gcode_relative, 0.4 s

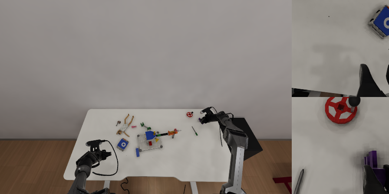R 564 -392 39, 43 26 -86, 50 -87 -1, 17. L 222 360 184, 41 -1 -91, 15 -99 8, 26. Camera -49 76 1019, 67 2 -75, 1 -100 -2

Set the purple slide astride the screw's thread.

T1 G91 G1 X-0.6 Y17.3 Z49.3 A0.7 B-0.8 C2.2 S0.0
T2 G91 G1 X58.8 Y-35.6 Z19.0 A-10.6 B-0.3 C-2.1 S26.3
